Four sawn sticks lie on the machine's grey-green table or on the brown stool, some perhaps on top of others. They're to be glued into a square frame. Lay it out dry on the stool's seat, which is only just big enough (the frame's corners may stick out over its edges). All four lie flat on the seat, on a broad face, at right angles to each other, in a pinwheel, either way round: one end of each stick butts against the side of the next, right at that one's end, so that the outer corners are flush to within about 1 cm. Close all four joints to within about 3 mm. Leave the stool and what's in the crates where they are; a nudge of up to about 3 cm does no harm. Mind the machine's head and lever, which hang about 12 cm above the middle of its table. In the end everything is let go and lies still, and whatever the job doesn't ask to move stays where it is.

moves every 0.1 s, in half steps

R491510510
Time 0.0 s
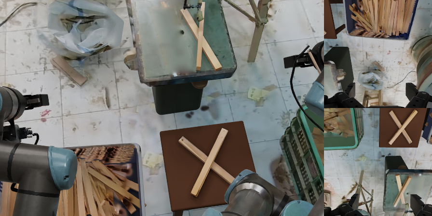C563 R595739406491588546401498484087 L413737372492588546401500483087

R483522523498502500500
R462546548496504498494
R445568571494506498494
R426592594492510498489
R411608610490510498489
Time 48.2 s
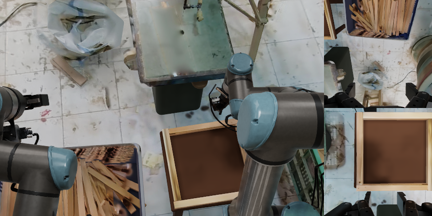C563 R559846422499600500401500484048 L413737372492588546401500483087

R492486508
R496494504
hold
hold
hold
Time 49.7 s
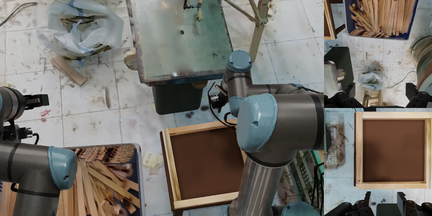C563 R558845423499600500401500484048 L413737372492588546401500483087

done
